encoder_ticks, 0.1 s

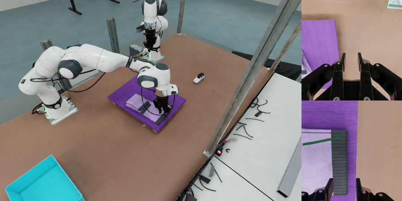R joints 35 48 2 -66 -8 118 -56, 639 -72 150, 10 0 -99, 99 9 10, 39. L joints -31 -38 -18 -148 -12 111 134, 220 243 313, 0 0 -100, -7 100 0, 30. Camera 1064 -630 1018, -47 49 -73, 72 69 0
2443,2594,2074,1302,1960,3392,1412,39,1696,1615,1848,364,1913,3315,3575,30

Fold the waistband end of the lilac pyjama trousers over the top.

2443,2598,2075,1303,1961,3397,1413,40,1696,1615,1848,364,1913,3315,3575,30
